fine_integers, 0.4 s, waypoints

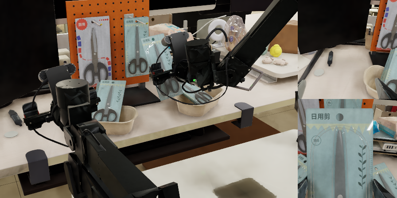R 318 -30 169, 99 6 -11, 7 -100 6, 79. L 246 304 155, 100 -1 -7, 0 -100 9, 89. Camera -582 487 517, 81 -42 -40, -46 -89 0
31768,-3047,16920,-23362,-1431,-20943,7939,24602,30427,15494,22526,927,20925,8940

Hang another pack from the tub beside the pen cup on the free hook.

32685,-1096,20850,-21815,502,-23170,6846,24603,30429,15510,22522,927,20932,8940
